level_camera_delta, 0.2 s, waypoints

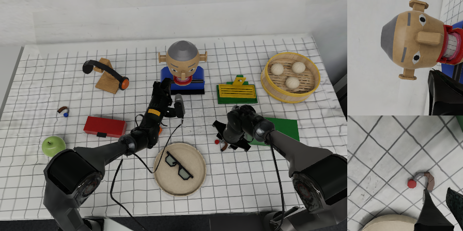R 172 800 278, -1 100 1, 75 1 -66, 28. L -39 665 453, 28 8 96, 11 99 -12, 0. Camera 857, -3 90 44, 100 3 0

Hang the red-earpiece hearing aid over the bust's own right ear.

R499505499499499499501 L500500500500500500500
